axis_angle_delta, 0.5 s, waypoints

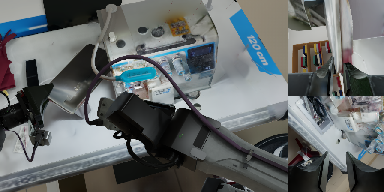R 219 -166 183, 66 -1 -75, 68 -43 60, 32. L 413 92 97, 29 -94 -20, -6 19 -98, 15. Camera -28 -64 779, 45 -13 -88, -27 -96 0

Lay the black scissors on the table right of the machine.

right position: 3.1 4.9 -4.6; rotation: -0.56 -0.27 0.78 21.4; gripper: 3.2
left position: 0.6 3.3 -0.4; rotation: 0.28 0.27 0.92 16.5; gripper: 4.4
